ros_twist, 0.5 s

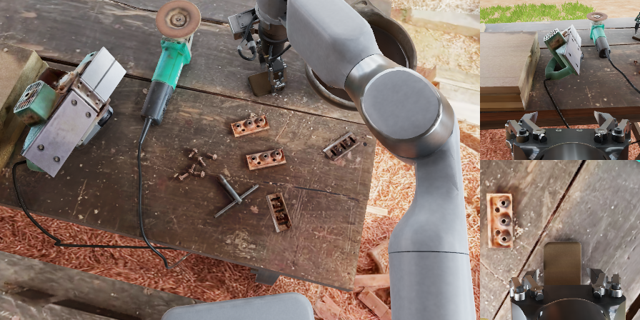R 676 -141 18, 1 0 -100, 98 20 1, 75. L 299 451 154, 75 -29 -59, -37 -93 -2, 88. Camera 130 -6 885, 37 -4 -93, -12 -99 0

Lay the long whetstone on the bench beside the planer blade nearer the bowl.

right_twist: {linear: {x: -0.002, y: -0.018, z: 0.153}, angular: {x: 0.00, y: -0.09, z: 0.03}}
right_gripper: {position: 0.076}
left_twist: {linear: {x: 0.000, y: 0.000, z: 0.000}, angular: {x: 0.00, y: 0.00, z: 0.00}}
left_gripper: {position: 0.088}
